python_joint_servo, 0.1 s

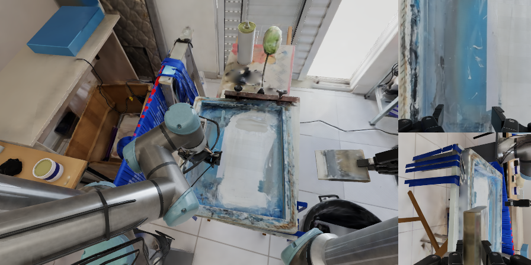R joints 41 -73 110 -73 -59 -69, 410 -336 126, -7 87 -50, -4 49 87, 26. L joints 45 -102 141 -133 -89 134, 337 143 82, 7 -4 -100, 3 -100 4, 63. Camera 75 0 752, 48 24 -84, 25 -96 -13
right.servo_j([0.724, -1.267, 1.917, -1.274, -1.027, -1.211])
right.gripper.move(0.026)
left.servo_j([0.793, -1.782, 2.463, -2.329, -1.548, 2.335])
left.gripper.move(0.063)

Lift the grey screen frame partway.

right.gripper.move(0.000)
left.servo_j([0.983, -1.747, 2.550, -2.571, -1.426, 2.502])
